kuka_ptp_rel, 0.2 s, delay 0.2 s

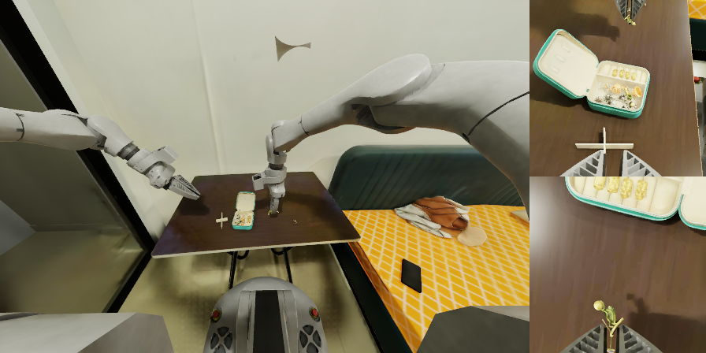R joints 41 -6 -134 -76 60 -34 51, 402 -35 68, 1 0 -100, 98 18 1, 7. L joints -66 70 157 -85 -57 -2 -65, 363 293 193, 11 -60 -79, -98 -17 0, 10. Base. Camera -120 22 580, 85 -2 -52, -2 -100 1

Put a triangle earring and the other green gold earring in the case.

R: PTP_REL {A1 -0.97, A2 4.36, A3 0.91, A4 3.04, A5 -4.28, A6 6.18, A7 1.52}
R: GRIP(2.8)
L: GRIP(10.6)
